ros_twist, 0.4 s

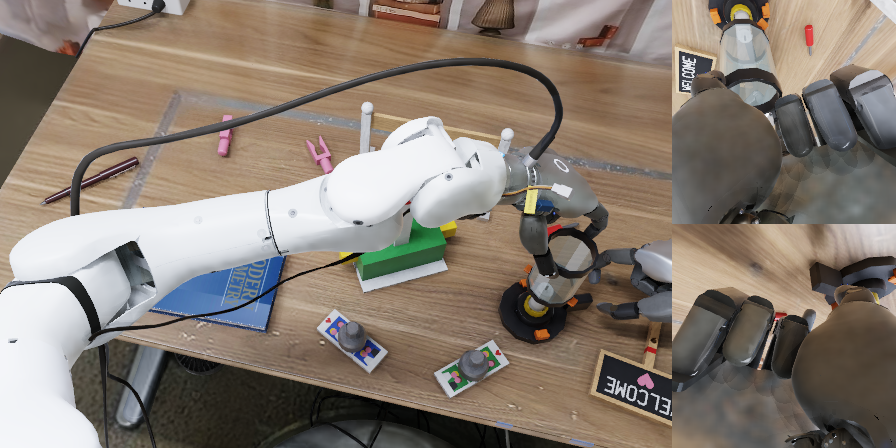R 495 -225 55, -9 49 -86, -97 -25 -5, 30, tips -43 -145 235, -41 -181 234, -11 -138 135, 9 -142 131, 21 -151 119. L 471 -132 187, -10 -14 -99, 87 -49 -2, 61, tips -61 138 231, -63 214 230, -18 148 133, 0 151 127, 13 162 117. Camera 28 57 903, 51 11 -86, 20 -98 0

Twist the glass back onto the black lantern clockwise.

right_twist: {linear: {x: 0.001, y: 0.000, z: 0.002}, angular: {x: 0.00, y: 0.00, z: 0.00}}
right_gripper: {position: 0.032}
right_thumb: {thumb_x: 0.000, thumb_y: 0.000, thumb_z: 0.000}
right_index: {index_x: 0.000, index_y: 0.000, index_z: 0.000}
right_middle: {middle_x: 0.000, middle_y: 0.000, middle_z: 0.000}
right_ring: {ring_x: 0.000, ring_y: 0.000, ring_z: 0.000}
right_little: {little_x: 0.000, little_y: 0.000, little_z: 0.000}
left_twist: {linear: {x: 0.000, y: 0.001, z: -0.060}, angular: {x: 0.00, y: 0.00, z: 0.00}}
left_gripper: {position: 0.018}
left_thumb: {thumb_x: 0.000, thumb_y: 0.000, thumb_z: 0.000}
left_index: {index_x: 0.000, index_y: 0.000, index_z: 0.000}
left_middle: {middle_x: 0.000, middle_y: 0.000, middle_z: 0.000}
left_ring: {ring_x: 0.000, ring_y: 0.000, ring_z: 0.000}
left_little: {little_x: 0.000, little_y: 0.000, little_z: 0.000}
